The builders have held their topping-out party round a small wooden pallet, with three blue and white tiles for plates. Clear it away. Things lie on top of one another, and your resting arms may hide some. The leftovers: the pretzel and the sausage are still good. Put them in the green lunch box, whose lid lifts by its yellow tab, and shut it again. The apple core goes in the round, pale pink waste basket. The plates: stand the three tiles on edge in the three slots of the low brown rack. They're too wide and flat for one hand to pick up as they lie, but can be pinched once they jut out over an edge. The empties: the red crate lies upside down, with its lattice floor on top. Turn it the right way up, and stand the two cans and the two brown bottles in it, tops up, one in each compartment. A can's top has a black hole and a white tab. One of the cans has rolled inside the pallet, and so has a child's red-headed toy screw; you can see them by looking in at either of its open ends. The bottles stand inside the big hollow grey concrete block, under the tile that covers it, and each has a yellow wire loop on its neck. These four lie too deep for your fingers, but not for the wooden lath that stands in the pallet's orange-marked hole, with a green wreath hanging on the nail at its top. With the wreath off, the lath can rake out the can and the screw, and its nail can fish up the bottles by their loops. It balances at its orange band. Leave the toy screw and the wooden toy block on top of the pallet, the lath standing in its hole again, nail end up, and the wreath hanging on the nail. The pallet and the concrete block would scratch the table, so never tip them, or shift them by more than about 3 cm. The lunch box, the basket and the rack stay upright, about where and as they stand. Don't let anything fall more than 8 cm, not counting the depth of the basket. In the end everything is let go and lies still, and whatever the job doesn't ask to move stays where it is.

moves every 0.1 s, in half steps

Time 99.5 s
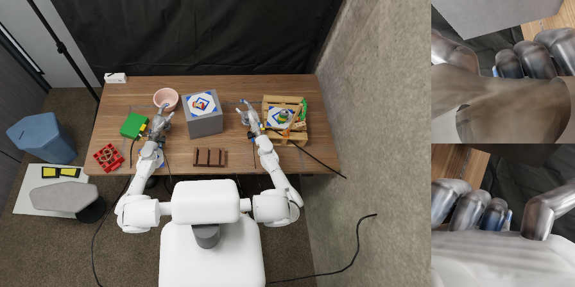C563 R524799461410479539477449417095e574778320 L431800455585482549463545582097e401778313

R514494476498502495500
R530486449498506488500
R538482434499508487500
R521490455499504493500
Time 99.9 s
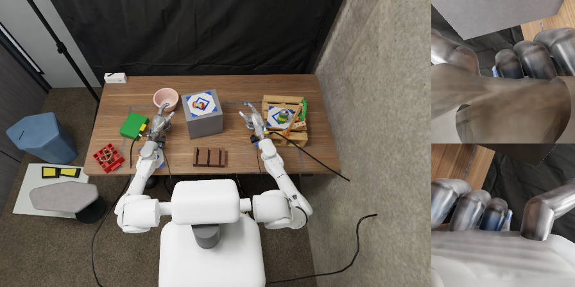C563 R529797453411485543470449419095e581776311 L431800455585482549463545582097e401778313

R518490456499502493500
R528484447498504488500
R539482436497506486500
R523488455497504492500
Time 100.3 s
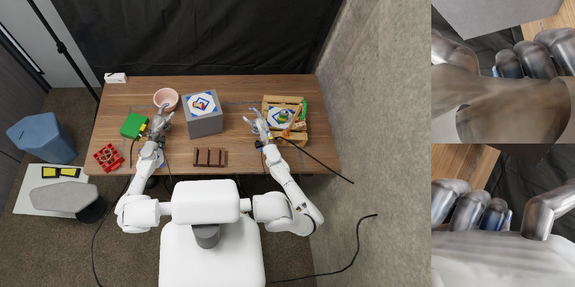C563 R535795443411492546464451421095e589771301 L431800455585482549463545582097e401778313

R520488456499504493500
R529486445498506488500
R538484435497506486500
R522490457498504490500
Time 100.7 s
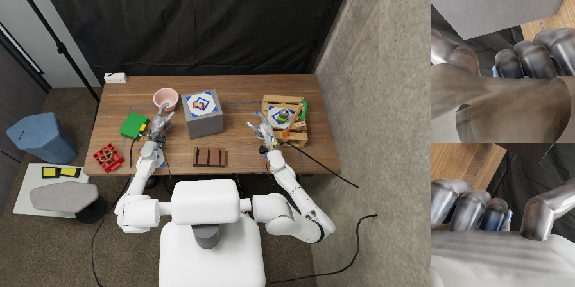C563 R540792434413499549457452423095e596765292 L431800455585482549463545582097e401778313

R524490458498504490500
R533486447498506488500
R539486436497506486500
R539492436495508485500
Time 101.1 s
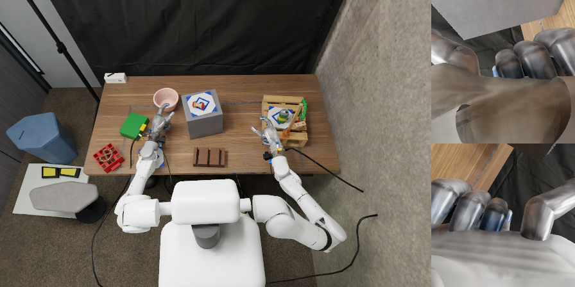C563 R547789424415507553450455426095e601757282 L431800455585482549463545582097e401778313

R543494438496508483500
R539496443498506484500
R542504446496508483500
R548510446496510483500
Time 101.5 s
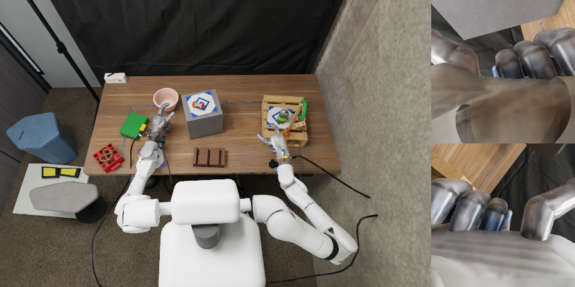C563 R555789413420518557441460430095e604748272 L431800455585482549463545582097e401778313

R542510455497508486500
R545520460496510483500
R550526462495510481500
R544526466495508485500
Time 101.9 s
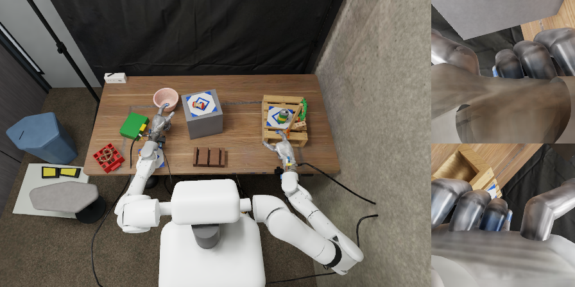C563 R564793405426529561432466435095e604743265 L431800455585482549463545582097e401778313

R546532473496510483500
R550544478497512481500
R550550479494512482500
R547556480494510482500
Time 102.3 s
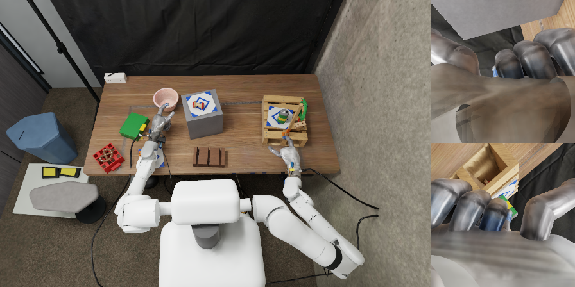C563 R573801401435539566424474440095e603742263 L431800455585482549463545582097e401778313

R547556485495510481500
R547556487494510482500
R530538491498506490500
R525532493498506490500
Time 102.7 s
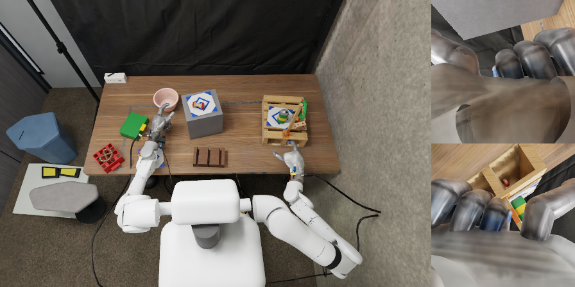C563 R580809399443546568419480445095e603743263 L431800455585482549463545582097e401778313

R526530494498506490500
R524528495497506492500
R519524495499504493500
R515518495500502494500
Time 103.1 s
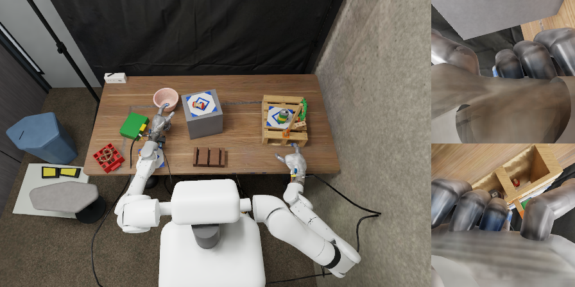C563 R585814398449551569416486448095e602745264 L431800455585482549463545582097e401778313

R513516495500502496500
R510514496499504497500
R510514498499504497500
R510514498498502495500
